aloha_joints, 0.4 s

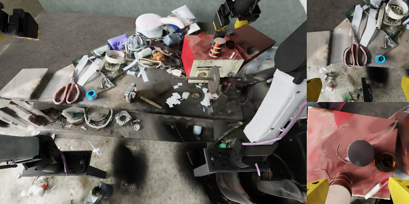R joints 0 113 121 -79 -2 -11, 434 -306 236, 33 3 -94, 19 -98 3, 70. L joints 12 77 96 -84 7 12, 272 346 307, 45 -3 -89, -3 -100 2, 94. Camera -86 -7 547, 52 -2 -85, -2 -100 1
[0.204, 1.343, 1.683, -1.458, 0.117, 0.203, 1.00, -0.004, 1.965, 2.103, -1.373, -0.032, -0.192, 0.74]

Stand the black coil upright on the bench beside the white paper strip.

[0.204, 1.343, 1.683, -1.458, 0.117, 0.203, 1.00, -0.010, 2.065, 2.044, -1.254, -0.054, -0.191, 0.74]
